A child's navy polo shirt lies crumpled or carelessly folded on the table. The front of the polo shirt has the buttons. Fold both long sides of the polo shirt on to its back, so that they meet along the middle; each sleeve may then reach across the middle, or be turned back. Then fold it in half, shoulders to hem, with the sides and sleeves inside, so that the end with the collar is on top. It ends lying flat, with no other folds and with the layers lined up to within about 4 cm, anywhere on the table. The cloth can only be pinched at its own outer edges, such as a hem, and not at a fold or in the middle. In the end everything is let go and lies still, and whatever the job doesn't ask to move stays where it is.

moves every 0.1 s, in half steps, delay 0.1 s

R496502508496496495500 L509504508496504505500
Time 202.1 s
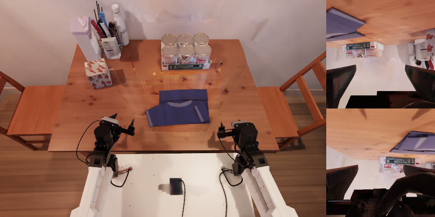C562 R577712347493550586401504489087 L448703350529535589405497532087

R492504516490492490500 L516508515491506512500
R484500529488484484493 L529506528488510521492
R480494540487478480493 L533504538488514527492
R475496544484474479490 L538506544487518530489
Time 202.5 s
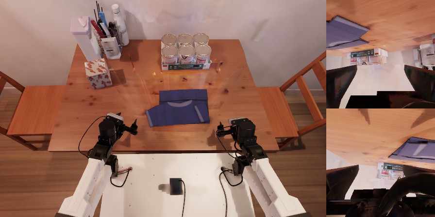C562 R576715350493558581402511483083 L453706353531546584408492538082

R472498546483472478493 L541508544487520530493
R472500546483468478491 L544508545486524528490
R474502545482468479494 L544510545486524528493
R475502544483466480491 L545512544485526526491
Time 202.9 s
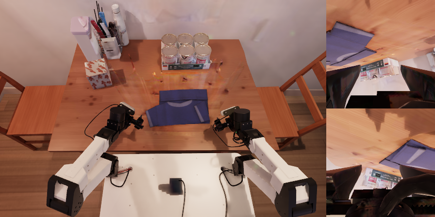C562 R571715358488570571409521464072 L461708361532561573416482551070

R476506541481466482494 L544516542484528525494
R474508539480464483491 L544518539481530524491
R475510536481464484494 L545520536481532524493
R475510536479464486491 L546518535481534522490
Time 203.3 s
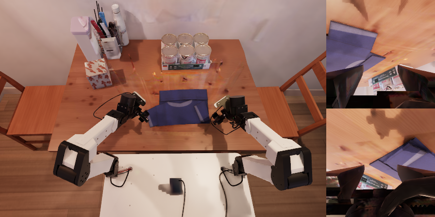C562 R567716367484579559422526444062 L469711369532573560429477567059

R475512536479464486494 L545522534480534520493
R474512535479462488491 L547524532479536518491
R474512532478460491494 L546524531478536517494
R474512532480458493491 L546524531476538515491
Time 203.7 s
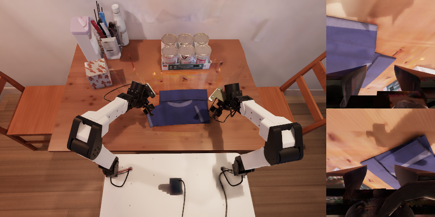C562 R563717375480587545439524425051 L477715378533584544447478582047

R474514532480460493494 L546524528478538514493
R474514529479460496491 L546526528477538512490
R473514528479458496494 L545526526476540511493
R473514528479458498491 L542526523476538508492
